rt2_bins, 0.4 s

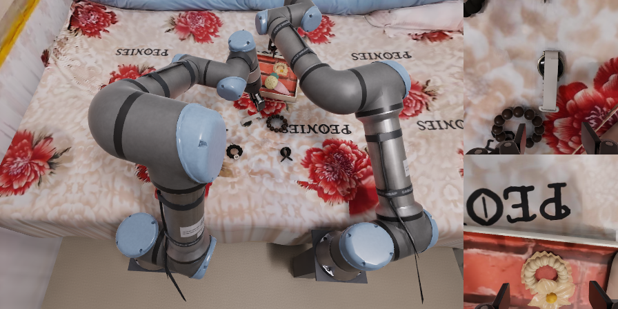R 834 -140 68, -4 0 -100, -6 -100 0, 79. L 528 -19 112, 6 -22 -97, 90 43 -4, 58. Camera -124 43 932, 46 2 -89, 5 -100 0

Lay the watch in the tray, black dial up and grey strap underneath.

0 128 128 128 128 128 128 25 130 119 89 125 121 124 85
